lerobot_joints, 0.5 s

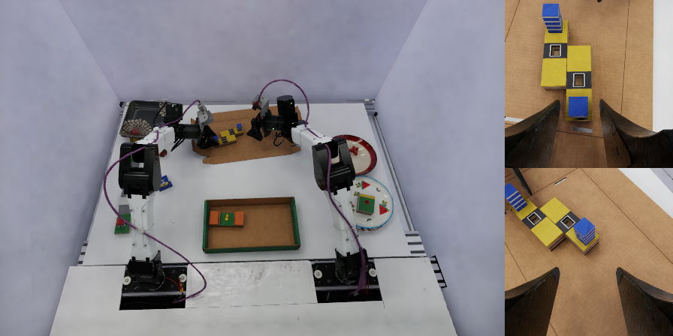R joints 18 140 107 3 -41 -19, 565 -21 65, 43 82 -39, 88 -48 -3, 59. L joints -5 136 100 -16 59 46, 527 129 47, 25 -88 -40, -96 -28 1, 42. Camera -158 4 953, 51 -2 -86, -3 -100 1
{"right_j1.pos": 17.6, "right_j2.pos": 140.4, "right_j3.pos": 106.7, "right_j4.pos": 3.1, "right_j5.pos": -40.8, "right_j6.pos": -18.7, "right_grip.pos": 64, "left_j1.pos": -5.5, "left_j2.pos": 135.6, "left_j3.pos": 100.4, "left_j4.pos": -16.1, "left_j5.pos": 58.6, "left_j6.pos": 46.4, "left_grip.pos": 45}

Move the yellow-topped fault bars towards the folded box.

{"right_j1.pos": 17.2, "right_j2.pos": 139.9, "right_j3.pos": 108.5, "right_j4.pos": 3.7, "right_j5.pos": -41.2, "right_j6.pos": -18.4, "right_grip.pos": 64, "left_j1.pos": -5.5, "left_j2.pos": 135.3, "left_j3.pos": 100.3, "left_j4.pos": -16.1, "left_j5.pos": 58.6, "left_j6.pos": 46.4, "left_grip.pos": 45}
